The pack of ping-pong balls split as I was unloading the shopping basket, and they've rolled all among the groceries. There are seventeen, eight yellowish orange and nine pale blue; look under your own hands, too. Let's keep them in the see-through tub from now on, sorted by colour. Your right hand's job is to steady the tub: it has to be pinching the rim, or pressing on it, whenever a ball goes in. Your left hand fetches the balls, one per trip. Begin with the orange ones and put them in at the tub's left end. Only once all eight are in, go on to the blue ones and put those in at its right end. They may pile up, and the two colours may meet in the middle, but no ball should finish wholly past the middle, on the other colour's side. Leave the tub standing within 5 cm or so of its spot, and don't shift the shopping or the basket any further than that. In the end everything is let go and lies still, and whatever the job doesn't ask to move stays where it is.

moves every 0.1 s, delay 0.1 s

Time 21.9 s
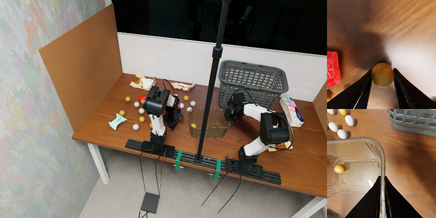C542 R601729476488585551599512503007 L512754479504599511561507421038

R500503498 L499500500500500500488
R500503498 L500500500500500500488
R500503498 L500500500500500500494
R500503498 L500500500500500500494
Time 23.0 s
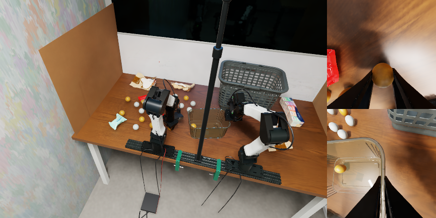C542 R601729476488585551599512503007 L511753476502600507561504421034

R500503498 L514429513508500497500
R500503498 L521427509506503498500
R501503498 L526430503503505499500
R501503498 L532443497499508500500
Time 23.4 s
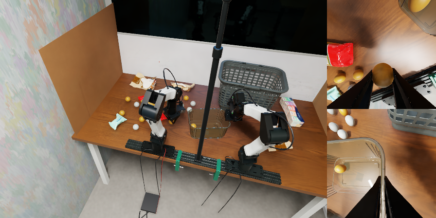C542 R601729476488585551599512503007 L514732475501600506558504419034

R500503498 L536456493496510501500
R500503498 L538470491493511502500
R500503498 L540475491493511502500
R500503498 L542479493493510502500
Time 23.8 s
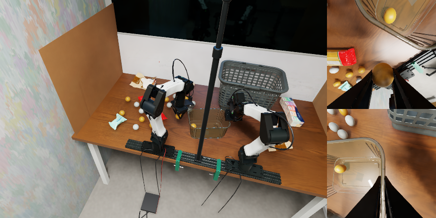C542 R601729476488585551599512503007 L524719472496600499546501411034

R500503498 L543482494492510501500
R500503498 L544487496491510501500
R500503498 L544489497491511501500
R501503498 L543499498491511500500
